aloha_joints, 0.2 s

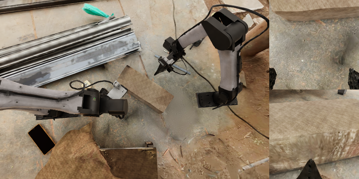R joints 32 136 64 -32 -70 -106, 177 -110 94, -57 75 -34, 79 61 2, 0. L joints -95 87 46 -37 -17 -51, 23 127 174, 27 -23 -94, -68 -74 -1, 88. Camera -88 65 828, 24 -6 -97, -8 -100 4
[-1.665, 1.513, 0.806, -0.648, -0.298, -0.895, 0.94, 0.565, 2.367, 1.114, -0.556, -1.219, -1.852, 0.00]

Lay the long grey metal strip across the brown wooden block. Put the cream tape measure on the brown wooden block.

[-1.660, 1.506, 0.797, -0.648, -0.293, -0.884, 0.96, 0.563, 2.354, 1.096, -0.546, -1.209, -1.816, 0.00]
